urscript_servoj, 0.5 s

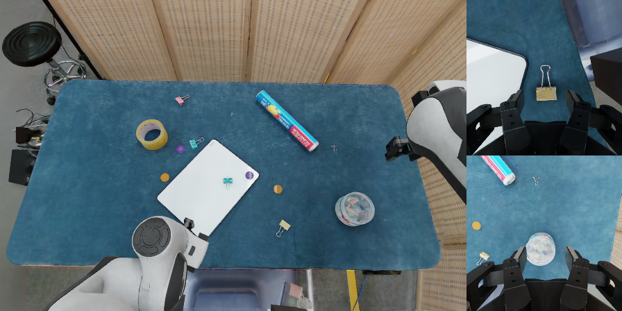R joints 12 -3 -26 -123 -2 121 -65, 512 -387 295, 0 -1 -100, 12 -99 1, 50. L joints 23 -7 -55 -175 -35 170 65, 261 153 53, 0 0 -100, -96 29 0, 55. Camera 245 5 861, 37 3 -93, 10 -99 1
servoj([0.2029, -0.0542, -0.4594, -2.1490, -0.0349, 2.1059, -1.1383]) # right
rq_move(105) # right
servoj([0.4078, -0.1218, -0.9676, -3.0587, -0.6157, 2.9594, 1.1312]) # left
rq_move(91) # left

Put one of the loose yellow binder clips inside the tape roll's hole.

servoj([0.1885, -0.0234, -0.4762, -2.1247, -0.0164, 2.1014, -1.1884]) # right
rq_move(104) # right
servoj([0.4416, -0.1378, -1.0158, -3.0590, -0.6513, 2.9505, 1.1527]) # left
rq_move(90) # left
